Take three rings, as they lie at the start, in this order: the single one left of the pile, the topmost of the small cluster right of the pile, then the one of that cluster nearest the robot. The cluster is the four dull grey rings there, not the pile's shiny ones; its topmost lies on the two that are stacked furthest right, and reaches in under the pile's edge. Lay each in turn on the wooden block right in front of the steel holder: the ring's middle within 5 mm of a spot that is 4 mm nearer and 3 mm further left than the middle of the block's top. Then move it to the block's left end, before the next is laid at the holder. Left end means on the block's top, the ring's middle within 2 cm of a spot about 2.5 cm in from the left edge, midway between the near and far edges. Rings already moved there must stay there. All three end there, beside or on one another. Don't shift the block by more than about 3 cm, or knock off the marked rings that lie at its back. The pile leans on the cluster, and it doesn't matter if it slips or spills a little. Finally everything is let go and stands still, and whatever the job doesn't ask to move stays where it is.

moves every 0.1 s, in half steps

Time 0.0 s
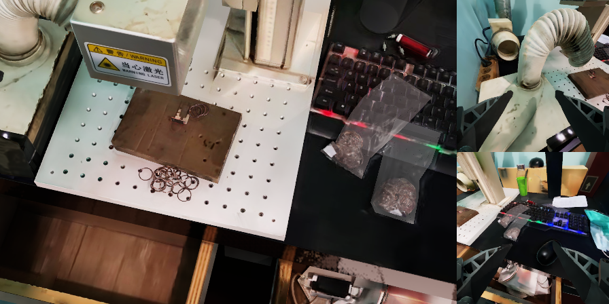C565 R583669297493559581600505505082e547652179 L421667361547559565582499442083e412652246

L500496500e495498497
L497488496503502505500e480490492
L497476495506506511500e459480482
L504470489505510515500e442468475
L514470481504514518500e429456472
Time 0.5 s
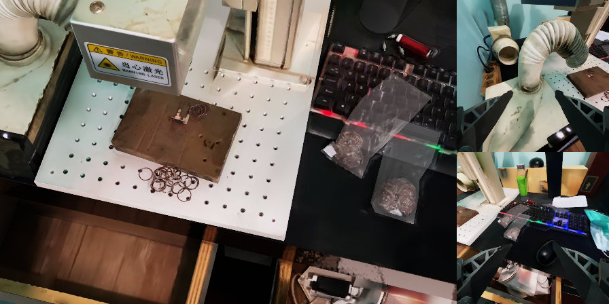C565 R583669297493559581600505505082e547652179 L422661360546560566579506439083e404647243

L531474473502518518500e422442469
L550486463497522517500e419430472
L565502450493524516500e422422477
L575518437489526515500e429416484
L581532426482526514500e438414495
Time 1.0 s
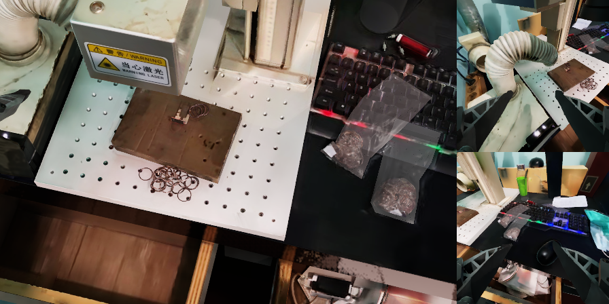C565 R583669297493559581600505505082e547652179 L437659349551567554565512425083e386630238

L579542418478524511500e448416505
L570546416477522509500e459422511
L555546421479518508500e470434512
L541538434483514506500e480450512
L524526456487508505500e489470508
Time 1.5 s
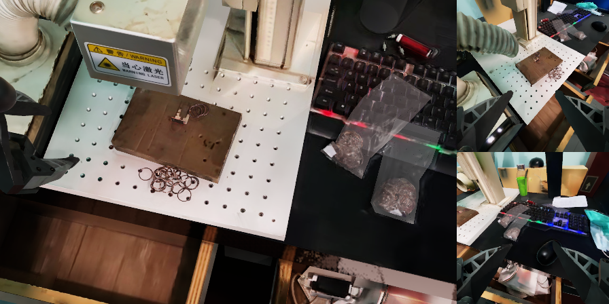C565 R583669297493559581600505505082e547652179 L452668332553577535552502415083e377614240

L508512480495504503500e495488505
L503502495
hold
hold
hold
L512510498500502500460
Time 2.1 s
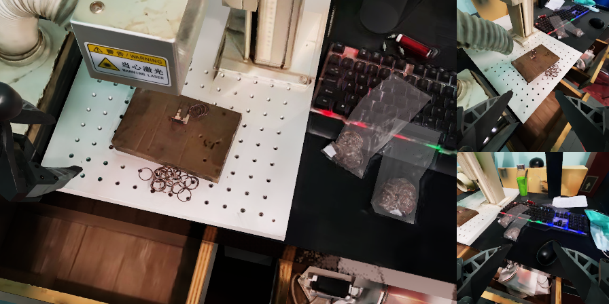C565 R583669297493559581600505505082e547652179 L453669330553578533551501414077e377613241

L522518497498502500460
L538534494496504503460
L548544496499506504475
L556550494498508502487e512510547
L557548498498508502500e519526543
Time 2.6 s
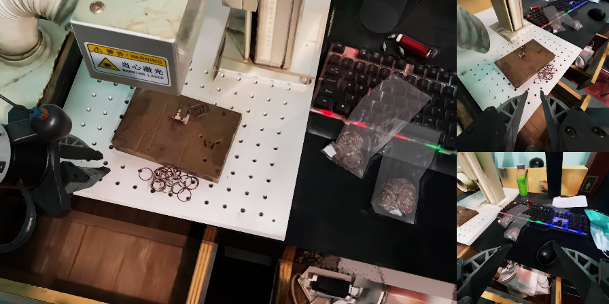C565 R583669297493559581600505505082e547652179 L463680328553580528547500412028e379615248

L547542502499506504500
L544532505498506502500
L530524508
L520518508498504500500
L509510504
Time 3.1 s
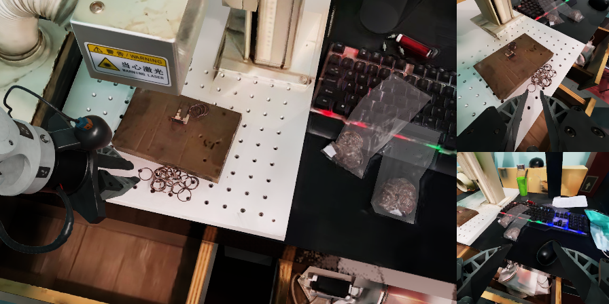C565 R583669297493559581600505505082e547652179 L471687329552582524543500410027e383622254

L505502503
hold
Le497492505
Le497492505
L496500503
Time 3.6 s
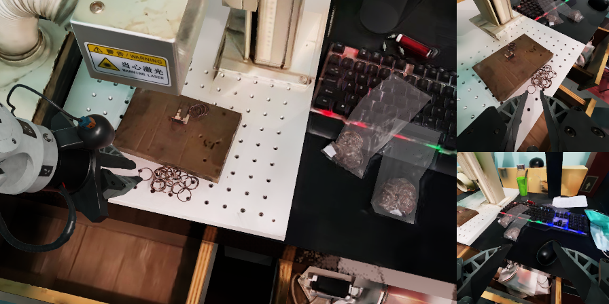C565 R583669297493559581600505505082e547652179 L471688329552582524543500410027e384622255

hold
hold
hold
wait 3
L502504502
L505508505
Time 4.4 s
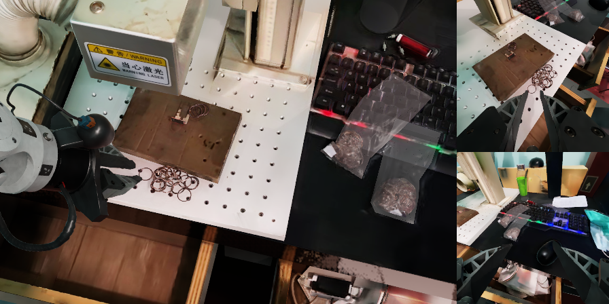C565 R583669297493559581600505505082e547652179 L471688329552582524543499410027e384622255

L508508507
L509506506
L509508504
L507508503
L504510501e500496508
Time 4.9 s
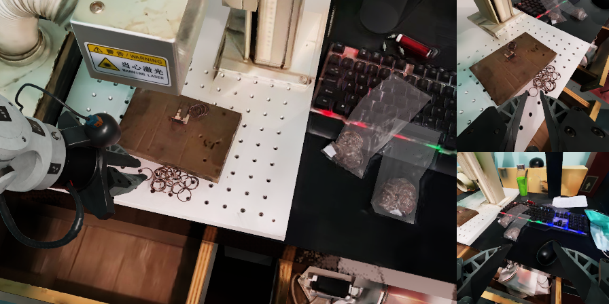C565 R583669297493559581600505505082e547652179 L473690330552582524543499410027e385624256

L504510501e500494508
L500508502
L502506502
L502504502
L502504502
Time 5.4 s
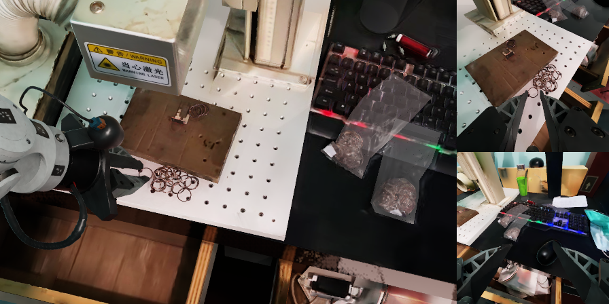C565 R583669297493559581600505505082e547652179 L473692331552582524543499410027e385624258

L500504502
L502504500
L502504498e497490505
Le495490505
L498502500
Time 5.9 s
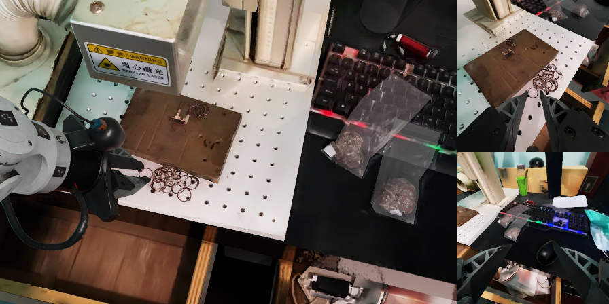C565 R583669297493559581600505505082e547652179 L473693331552582524543499410027e385623258

L500504500
L500504500
L500506500
L500500500
hold
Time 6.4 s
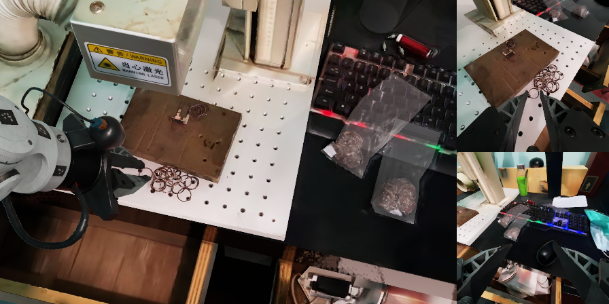C565 R583669297493559581600505505082e547652179 L473693331552582525543500410027e385623258

hold
hold
L500500500500500500495
L500500500500500500495
L502500500500500500495
L502500500500500500495
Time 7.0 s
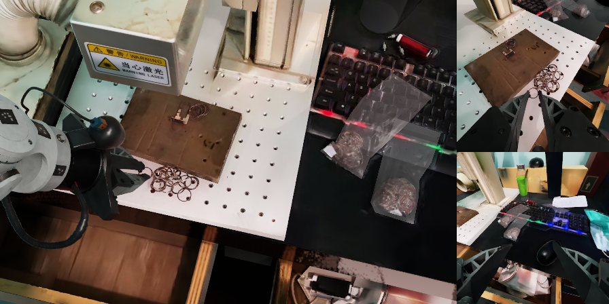C565 R583669297493559581600505505082e547652179 L473693331552582525543500410022e385623259

L502500500500500500495
L502500500500500500495
L500500500500500500495
L500500500500500500495
L500500500500500500495
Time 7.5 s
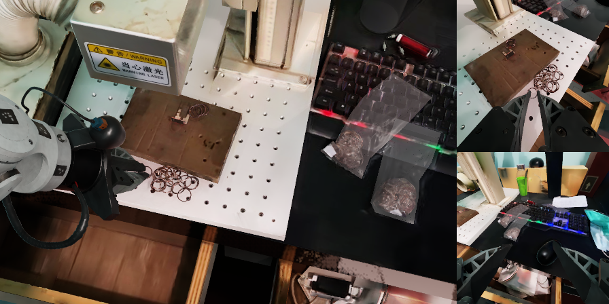C565 R583669297493559581600505505082e547652179 L473693331552582524543500410018e385623259

L500500500500500500495
L500500500500500500508
hold
hold
hold
L500494500502498500500
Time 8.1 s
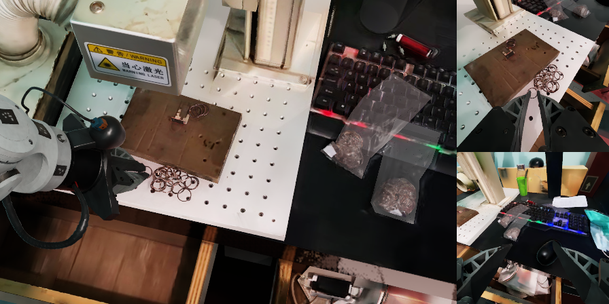C565 R583669297493559581600505505082e547652179 L473693331552582525543500410018e385623258

L500488500502494498500
L498478500504484497500
L495472503504474497500
L503470505505468495500
L513470512507464492500e511530475
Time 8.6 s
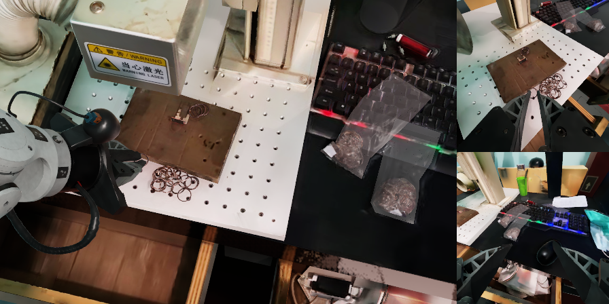C565 R583669297493559581600505505082e547652179 L473686334547579539561503421018e386627253

L526482519506460491500e531552481
L532494528507458492500
L539502529506458491500
L540502526506458489500
L533504522504460489500e566558492
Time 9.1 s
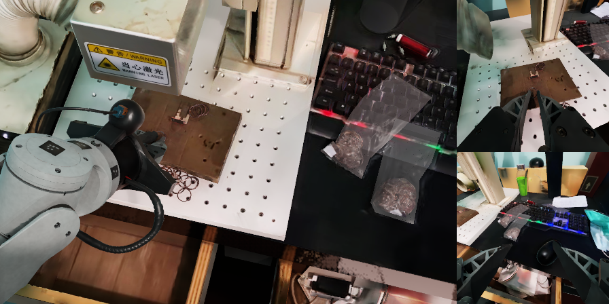C565 R583669297493559581600505505082e547652179 L479685341532573560587503450018e400644247

L529508521504462489500e557540500
L520510518505468495500
L519512512505470495500
L512510510503480495500
L507512505501490496500e506502511
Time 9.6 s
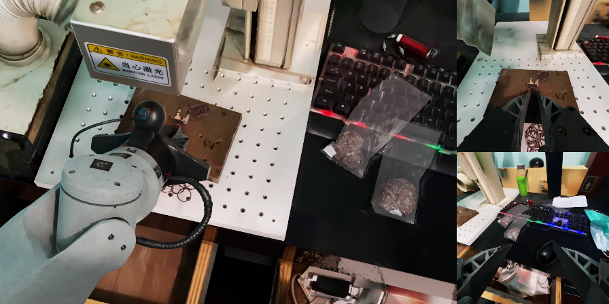C565 R583669297493559581600505505082e547652179 L483687345520569570596500473018e412652246

L499510504e489492517
L496510503
L496506503
L498506500
L498504498
L498504498
L498506498
L498504498
L498504498
L498504498
L498504498
L498504498
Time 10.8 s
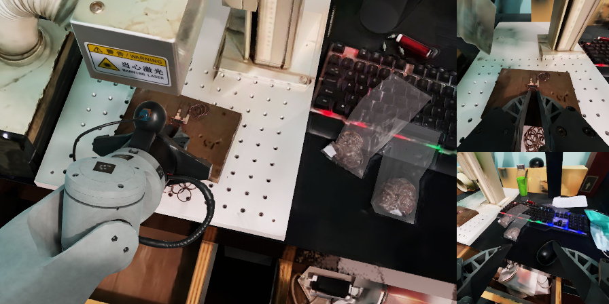C565 R583669297493559581600505505082e547652179 L483688346519568570597500474018e411651248

L498504498498500500514
L498502498498500500514
L498500500500500500509
hold
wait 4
L500500500500500500495
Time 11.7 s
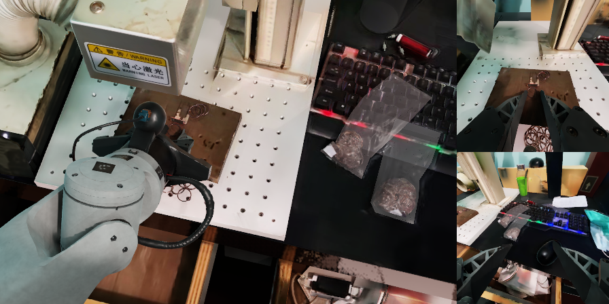C565 R583669297493559581600505505082e547652179 L483688345519569570597500474029e411651248

L500500500500500500495
L500500500500500500495
L502500500500500500495
L502500500500500500495
L504500499500500500495
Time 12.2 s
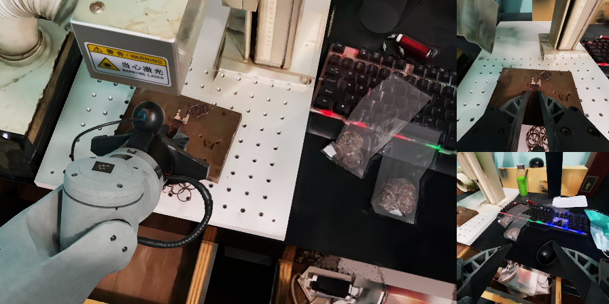C565 R583669297493559581600505505082e547652179 L482688346518569570597500475022e411651248

L504500499500500500495
L506500499498500498495
L506500499498500498495
L504500499500500498495e495496507
L505500497500502500495e495496505
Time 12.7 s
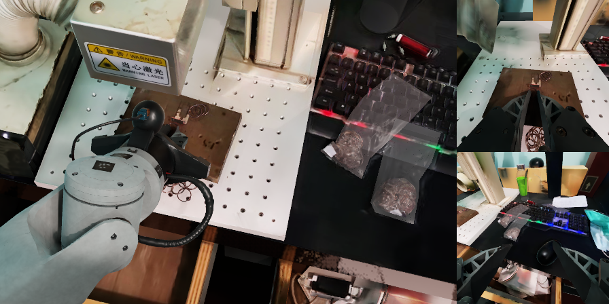C565 R583669297493559581600505505082e547652179 L482688346518569570597500475017e410651248

L504500497500502500495
L496490499500504500508
L487480499
L469480517504506499500
L458484535507508496500e444460516
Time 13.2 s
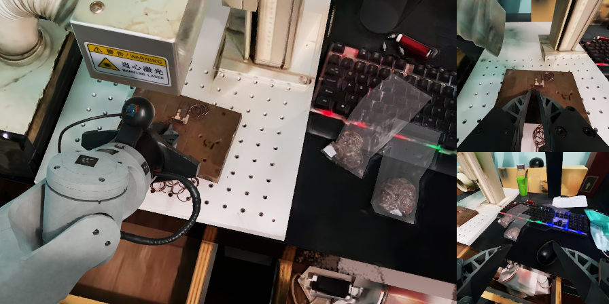C565 R583669297493559581600505505082e547652179 L479687347522569569596499471017e406648249

L449494541508508498500e442456518
L453494538508508500500
L467498529506506501500
L480504521
L494502511
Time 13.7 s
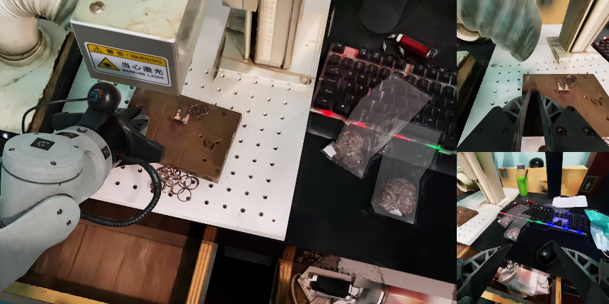C565 R583669297493559581600505505082e547652179 L470688353525566571594500466018e397641251

L501496506
L505496503502502500514
L505496503502502500508
L502496502
L500496502
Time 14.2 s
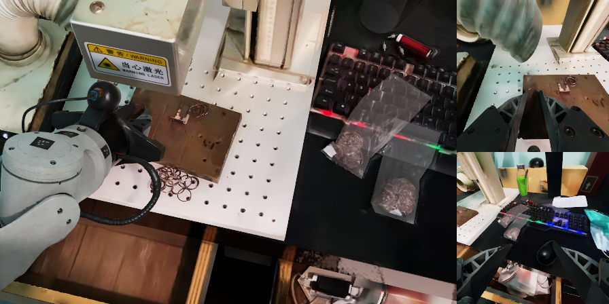C565 R583669297493559581600505505082e547652179 L471688354526566571594500466026e397641251

L502496502
L502496502
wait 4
L498488492
L496476482496500501500
L514480458490500502500
L533486444488500502500
L557496423486500503500
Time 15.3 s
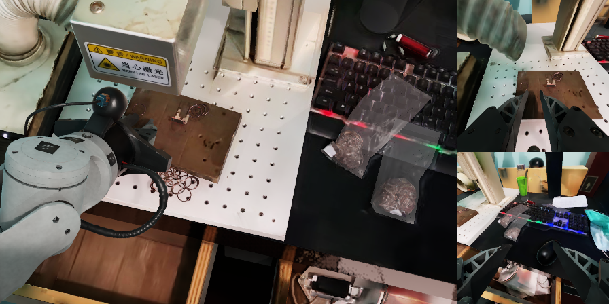C565 R583669297493559581600505505082e547652179 L474684345523570567594501466026e399643250

L568500412484500503500
L570504412484502501500e536528497
L563504421484502501500e530520508
L547512441486502503500
L542518455486502503500
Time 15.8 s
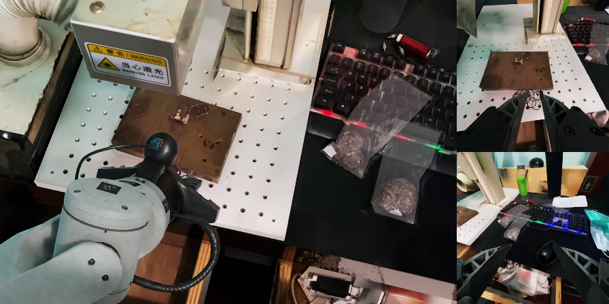C565 R583669297493559581600505505082e547652179 L487686327521579557594500466026e407649249

L526522468490500502500e512504518
L520520479494500501500e497492525
L503512493
L502504498
hold
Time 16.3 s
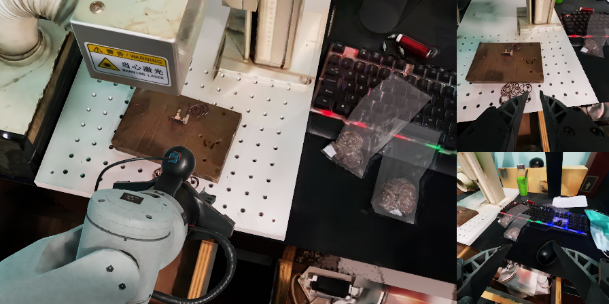C565 R583669297493559581600505505082e547652179 L491689323520581554594500466026e409649251

hold
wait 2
L501504504
L502504510
L504504511
L503502505e491488524
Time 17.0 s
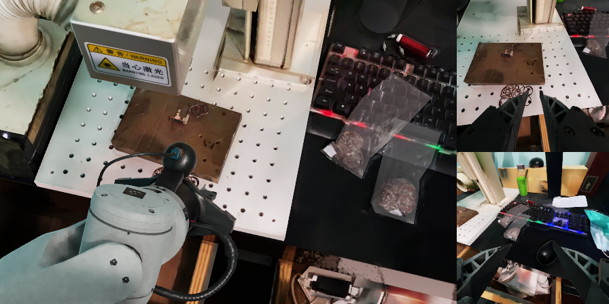C565 R583669297493559581600505505082e547652179 L491689325520582554594500466026e409649252

L503504505e487484527
L500506510
L502508508
L501506504
hold
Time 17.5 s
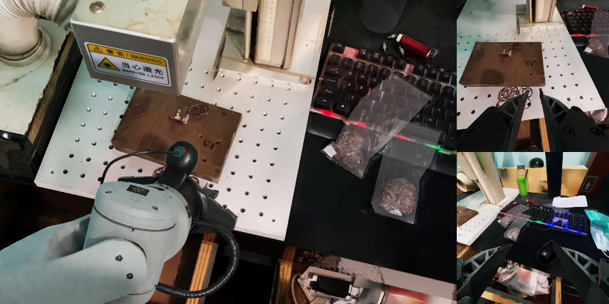C565 R583669297493559581600505505082e547652179 L491691326520582554594500466026e408648256

L500502500e492490512
L500504500e491490514
L498504502
L500504500
L500504500
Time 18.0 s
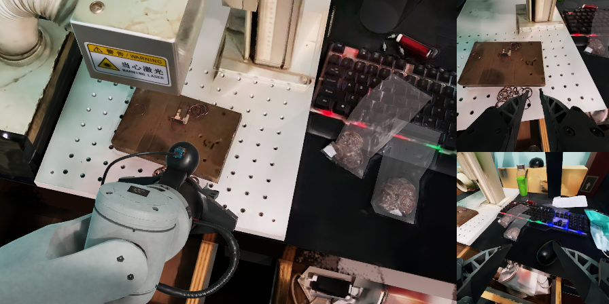C565 R583669297493559581600505505082e547652179 L492691326520582554594500466026e407646257

L500506500
L500506500
L500500500
hold
hold
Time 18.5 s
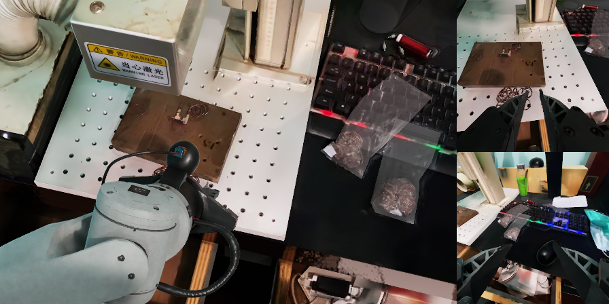C565 R583669297493559581600505505082e547652179 L492691326520582554594500466026e407647257

hold
L504502499
L507502496
L511502494
L513502493
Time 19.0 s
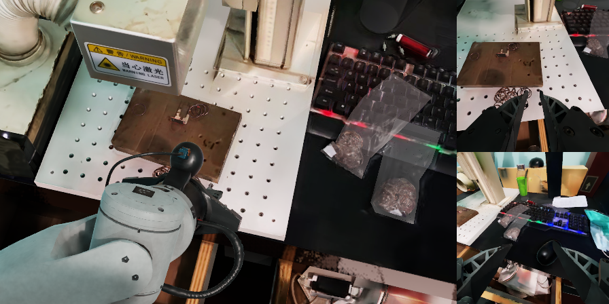C565 R583669297493559581600505505082e547652179 L493691326520582554594500466026e408647258

L513502493
L513502493
L513504495
L511504496
L507498496e500496510
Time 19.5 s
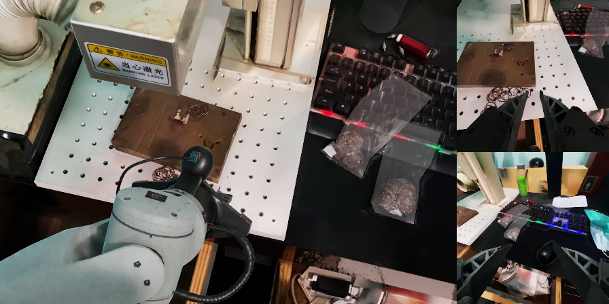C565 R583669297493559581600505505082e547652179 L496691324520582554594500466026e411648258

L504494499e499494513
L498490502
L496490503
L488492502
L484496503
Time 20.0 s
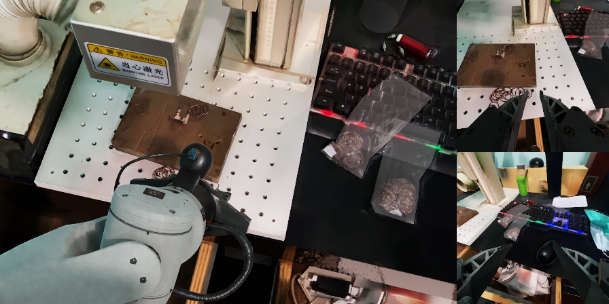C565 R583669297493559581600505505082e547652179 L495690325520582554594500466026e410647259

L484498501
L489500498
L490500500
L490502500
L488500500
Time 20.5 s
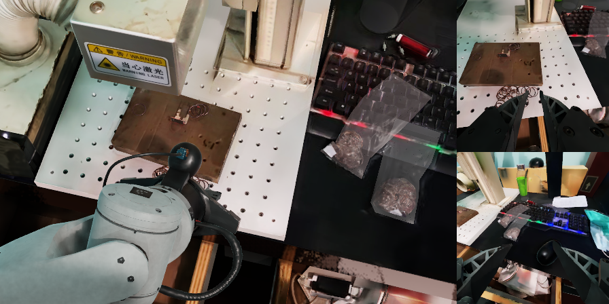C565 R583669297493559581600505505082e547652179 L492690325520582554594500466026e407646259

L492500500
hold
hold
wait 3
L500500502504500507500
L499500504507500515500
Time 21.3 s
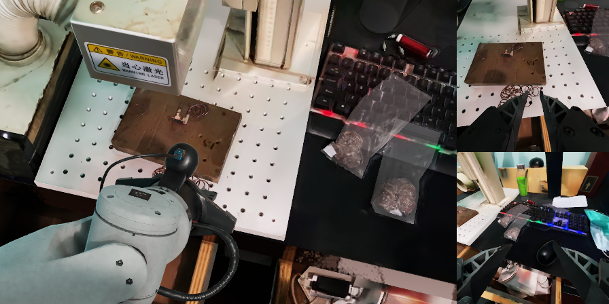C565 R583669297493559581600505505082e547652179 L491690325516581556594504466026e407646259

L505502503505500515500
L505502505505500513500
L505504503504502507500
L502506502
L500506500
